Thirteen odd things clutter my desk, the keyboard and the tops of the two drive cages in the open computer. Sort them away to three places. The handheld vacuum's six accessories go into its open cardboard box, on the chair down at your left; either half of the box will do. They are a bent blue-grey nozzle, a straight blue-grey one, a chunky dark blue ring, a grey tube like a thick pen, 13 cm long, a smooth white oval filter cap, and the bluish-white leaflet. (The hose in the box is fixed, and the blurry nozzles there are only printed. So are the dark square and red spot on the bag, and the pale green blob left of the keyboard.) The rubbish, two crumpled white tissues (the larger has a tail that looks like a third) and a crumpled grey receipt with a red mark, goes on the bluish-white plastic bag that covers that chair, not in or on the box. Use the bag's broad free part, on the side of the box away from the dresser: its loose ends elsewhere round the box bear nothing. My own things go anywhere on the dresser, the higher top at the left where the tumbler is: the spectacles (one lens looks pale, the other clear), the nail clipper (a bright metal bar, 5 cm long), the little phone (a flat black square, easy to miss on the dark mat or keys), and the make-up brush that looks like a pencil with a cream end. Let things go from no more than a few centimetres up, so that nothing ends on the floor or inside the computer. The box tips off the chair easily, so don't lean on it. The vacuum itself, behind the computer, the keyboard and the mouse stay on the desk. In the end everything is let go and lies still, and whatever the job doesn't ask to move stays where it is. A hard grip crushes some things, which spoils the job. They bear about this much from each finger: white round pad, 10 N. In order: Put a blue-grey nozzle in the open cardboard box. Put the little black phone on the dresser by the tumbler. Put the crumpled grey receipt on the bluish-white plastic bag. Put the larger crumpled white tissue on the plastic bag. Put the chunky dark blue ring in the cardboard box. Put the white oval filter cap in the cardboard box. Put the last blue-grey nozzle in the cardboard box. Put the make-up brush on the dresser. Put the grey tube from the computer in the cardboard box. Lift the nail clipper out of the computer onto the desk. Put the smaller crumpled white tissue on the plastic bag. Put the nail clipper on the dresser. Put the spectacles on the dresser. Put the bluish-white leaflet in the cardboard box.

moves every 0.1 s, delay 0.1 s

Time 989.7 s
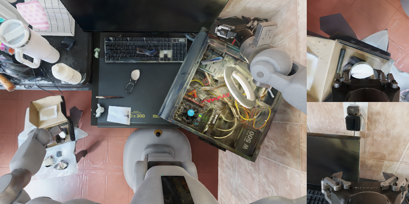C587 R573668341488559580599499516102e635579223 L355808211494600496556500417059e384655175

L502507501
L502507500
L502507500
L502507500
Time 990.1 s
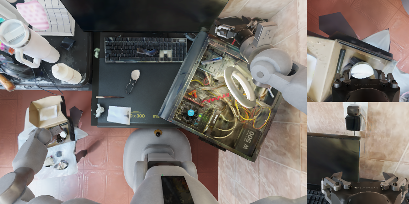C587 R573668341488559580599499516102e635579223 L355811211494600496556500417059e385657176

L503505501
L502502501
L502501501
L502501500
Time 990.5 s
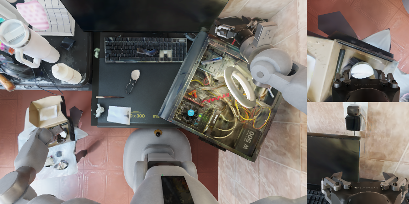C587 R573668341488559580599499516102e635579223 L355812211494600496556500417059e386659176

L503501501
L503501501
L502501501
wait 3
L501500500500500500516
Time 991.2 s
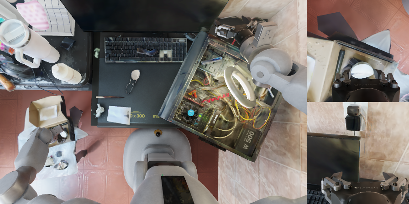C587 R573668341488559580599499516102e635579223 L355812211494600496556500417059e386659177

L500500500500500500516
L500500500500500500512
hold
hold
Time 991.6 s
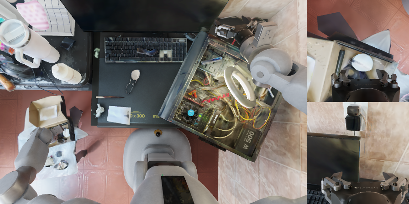C587 R573668341488559580599499516102e635579223 L355812211494600496556500417074e386659176

hold
hold
L501476500
L502452501
L504440507
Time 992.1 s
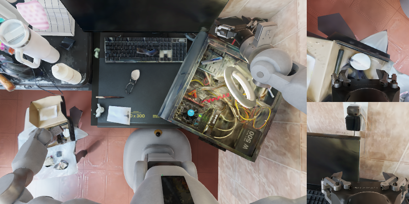C587 R573668341488559580599499516102e635579223 L355806210494600495557500418074e383653175

L515443510
L526448512501504498500
L527449517501507499500
L535455522502509498500
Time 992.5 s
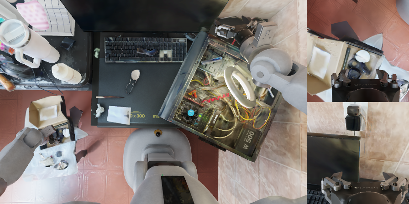C587 R573668341488559580599499516102e635579223 L358783215493600497555501417074e375629176

L538459525502510498500
L540461525502509498500
L540461526502509499500
L538461525502509499500
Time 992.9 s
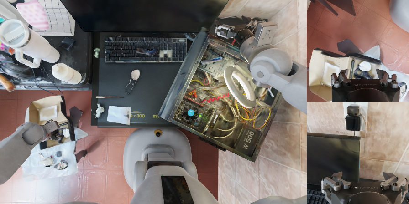C587 R573668341488559580599499516102e635579223 L371766225494600500545503411074e374611182

L540460527502509498500
L537459528502509499500
L538460528502509499500
L538460526502509499500
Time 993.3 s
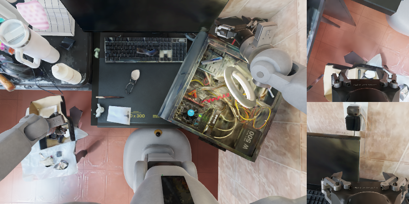C587 R573668341488559580599499516102e635579223 L386750236496600503533505406074e376599186

L537460527503509499500
L537461527503509499500
L537461527502509499500e507479510
L538463529502509499500e507482512
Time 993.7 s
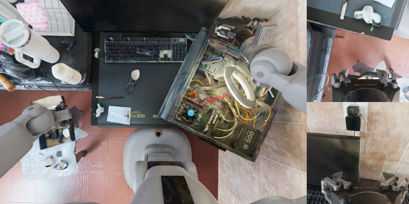C587 R573668341488559580599499516102e635579223 L400734247498600507522508403074e378591188

L539465529502509499500
L535474524502508499500
L528479521502507500500
L516489511501504500500e508487515
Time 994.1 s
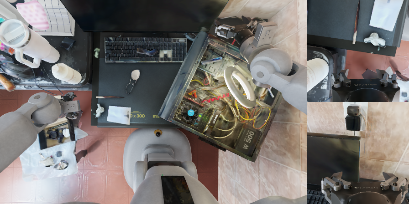C587 R573668341488559580599499516102e635579223 L414721258500599510511510401074e380587193

L516489512501504500500e511483519
L521488515500505500500
L527486520501506499500
L525487520502506500500
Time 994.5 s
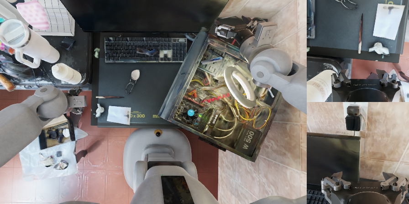C587 R573668341488559580599499516102e635579223 L422716264501599512505512401074e384582200

L525488520501505500500e519481528
L526489521501504500500e523479531
L525491523
L526494521
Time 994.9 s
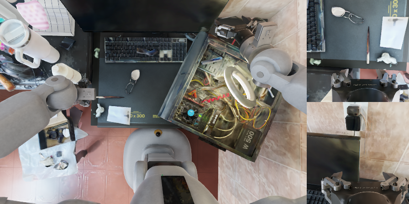C587 R573668341488559580599499516102e635579223 L433711273503599513499513401074e390576210

L526495522
L526495523501501500500e530485531
L526496524e534483531
L525498524500502501500
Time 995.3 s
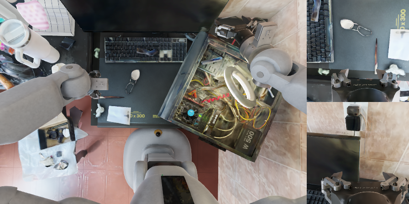C587 R573668341488559580599499516102e635579223 L444709281503599514498514401074e399573222

L526501523
L527501523
L526502523501501501500e535493525
L527503523e538492525
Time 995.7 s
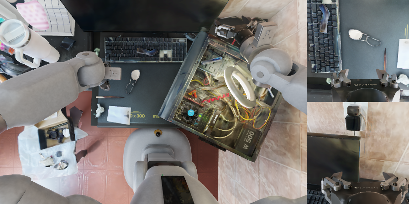C587 R573668341488559580599499516102e635579223 L455709290503599513497513401074e410572233

L526504523
L525506523500501500500
L526505524e534501520
L527505524e537500519
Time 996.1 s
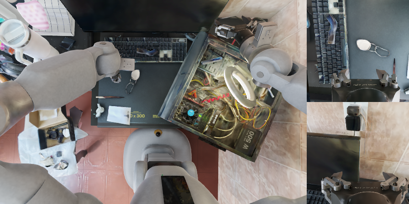C587 R573668341488559580599499516102e635579223 L466711299503599513495513401074e423572242

L526505525502501500500
L526506524
L528505523e531508515
L529505523500501500500e533508515
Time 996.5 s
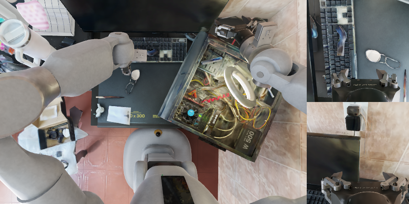C587 R573668341488559580599499516102e635579223 L477713308503599514495514401074e435574249

L527505524
L526505524501501500500
L517502516
L515502513
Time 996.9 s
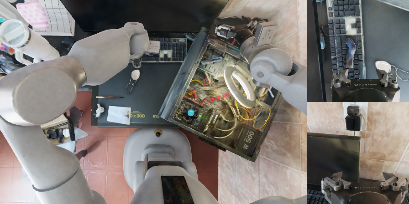C587 R573668341488559580599499516102e635579223 L487715316503599515493515401074e446578254

L516504513
L519504513
L511502509
L507505507e501511504
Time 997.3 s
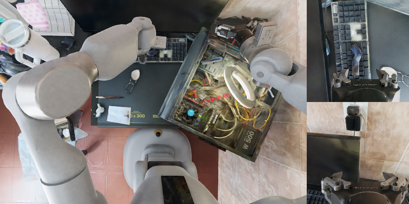C587 R573668341488559580599499516102e635579223 L493716321504599515493515401074e450582256

L505508505e499513505
L504509503
L503506504
L503505503
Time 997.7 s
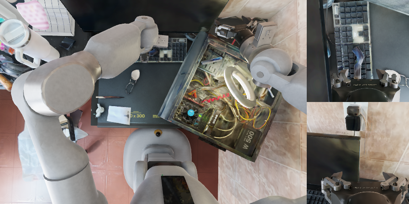C587 R573668341488559580599499516102e635579223 L495719323504599515493515401074e451585258

L504506502
L503506502
L504506502
L504504502e497508502
